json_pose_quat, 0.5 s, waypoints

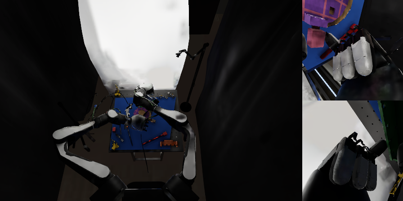R 571 11 99, 14 39 -91, -94 34 0, 17, tips 47 96 65, 49 52 70, 27 75 4, 40 74 -11, 54 71 -26. L 376 58 85, -6 4 -100, -28 -96 -2, 33, tips 29 -105 72, 29 -48 75, 13 -73 13, 26 -76 -3, 41 -77 -15. Camera -139 -24 1206, 53 0 -85, 0 -100 0
{"right": {"position": [0.571, 0.011, 0.099], "rotation": [0.172, -0.560, 0.801, 0.122], "gripper": 0.017, "thumb": [0.047, 0.096, 0.065], "index": [0.049, 0.052, 0.070], "middle": [0.027, 0.075, 0.004], "ring": [0.040, 0.074, -0.011], "little": [0.054, 0.071, -0.026]}, "left": {"position": [0.376, 0.058, 0.085], "rotation": [0.014, -0.989, 0.143, 0.031], "gripper": 0.033, "thumb": [0.029, -0.105, 0.072], "index": [0.029, -0.048, 0.075], "middle": [0.013, -0.073, 0.013], "ring": [0.026, -0.076, -0.003], "little": [0.041, -0.077, -0.015]}}

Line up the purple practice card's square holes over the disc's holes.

{"right": {"position": [0.571, 0.008, 0.139], "rotation": [0.173, -0.558, 0.802, 0.120], "gripper": 0.026, "thumb": [0.047, 0.095, 0.065]}, "left": {"position": [0.379, 0.062, 0.107], "rotation": [0.000, -0.984, 0.177, 0.033], "gripper": 0.043, "thumb": [0.029, -0.106, 0.072], "index": [0.029, -0.046, 0.075]}}
